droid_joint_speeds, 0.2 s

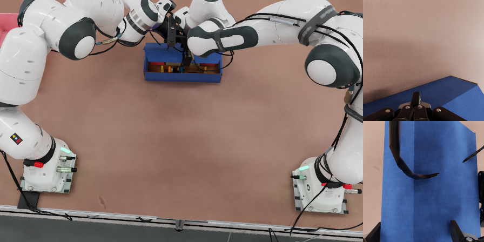R joints 40 31 11 -101 4 142 -47, 433 34 132, 2 23 -97, 100 7 4, 89. L joints -40 44 4 -96 -72 142 19, 558 29 61, -1 -67 -74, 6 -74 67, 0. Camera -302 3 1166, 39 1 -92, 7 -100 2

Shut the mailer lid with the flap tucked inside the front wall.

[0.04, -0.03, 0.00, -0.17, -0.03, 0.19, 0.06, 0.00, 0.00, -0.01, 0.00, -0.01, 0.00, -0.01, 0.00, 1.00]
